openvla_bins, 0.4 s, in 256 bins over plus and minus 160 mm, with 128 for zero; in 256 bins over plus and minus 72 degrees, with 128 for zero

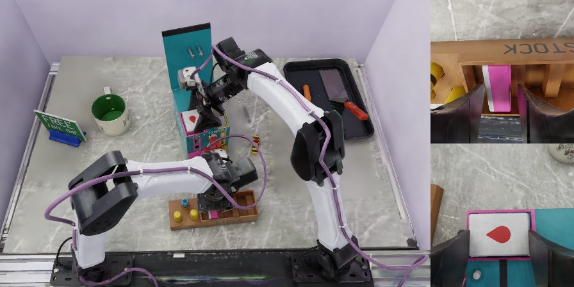R -58 -67 954, -81 48 34, -28 -82 49, 65. L -7 175 968, -5 25 97, 99 -9 8, 37. Camera 975, 3 -50 -87

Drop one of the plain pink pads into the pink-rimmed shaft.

128 127 128 128 128 128 69 128 128 128 128 128 128 102
